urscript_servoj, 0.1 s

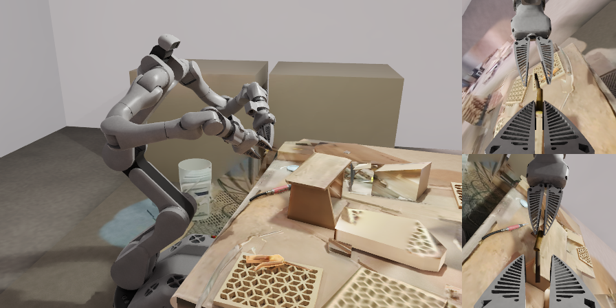R joints -85 -64 37 -120 16 9 57, 471 -226 312, 50 67 -55, 76 -3 65, 49. L joints 22 35 37 -128 10 24 -59, 478 -148 315, 25 -82 -51, -75 17 -65, 13. Base. Camera 615 -1765 867, -17 92 -34, 98 18 0
servoj([-1.4836, -1.1198, 0.6535, -2.0917, 0.2733, 0.1516, 1.0020]) # right
rq_move(150) # right
servoj([0.3784, 0.6088, 0.6397, -2.2259, 0.1691, 0.4199, -1.0331]) # left
rq_move(226) # left
set_base([0.000, 0.000, 0.0000])

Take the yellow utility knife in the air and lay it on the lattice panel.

rq_move(153) # right
rq_move(255) # left
